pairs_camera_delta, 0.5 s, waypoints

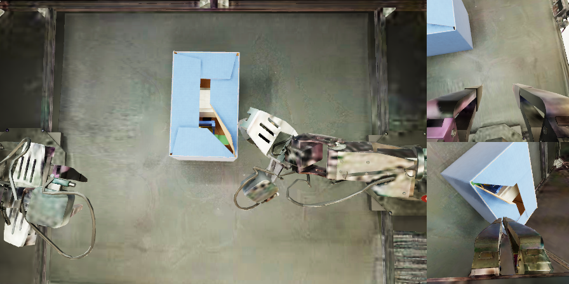R 60 -31 651, -55 -25 80, -67 -44 -60, 0. L -238 90 586, 48 17 86, -18 98 -9, 39. Camera 848, -1 -10 -99

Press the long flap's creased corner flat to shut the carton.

R: position x=+2 y=+10 z=+8 rotation rx=-0.5 ry=+0.6 rz=-0.7 | L: position x=+0 y=+0 z=+0 rotation rx=+0.0 ry=+0.0 rz=+0.1 grip=+1
